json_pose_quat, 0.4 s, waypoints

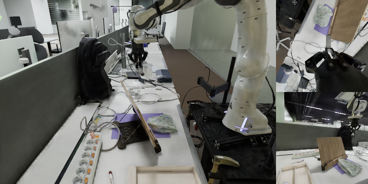R 535 -284 314, -5 8 -100, 86 51 0, 21. Camera 488 801 604, 4 -92 -40, -100 -5 0
{"arm": {"position": [0.535, -0.284, 0.314], "rotation": [0.040, -0.497, -0.867, -0.023], "gripper": 0.021}}

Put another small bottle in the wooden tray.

{"arm": {"position": [0.490, -0.157, 0.377], "rotation": [0.098, -0.382, -0.919, -0.007], "gripper": 0.000}}
